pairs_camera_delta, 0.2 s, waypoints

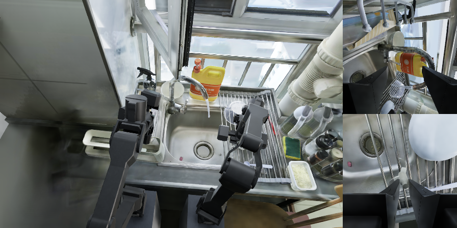R 282 129 876, 5 53 84, 97 19 -18, 11. L -67 -13 743, 21 -37 91, 24 -88 -41, 51. Camera 875, 1 -55 -84

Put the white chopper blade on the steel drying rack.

R: position x=+6 y=+14 z=+22 rotation rx=-0.1 ry=+0.6 rz=+0.5 grip=-5 | L: position x=+0 y=+0 z=+1 rotation rx=+0.2 ry=-0.8 rz=+0.3 grip=+1
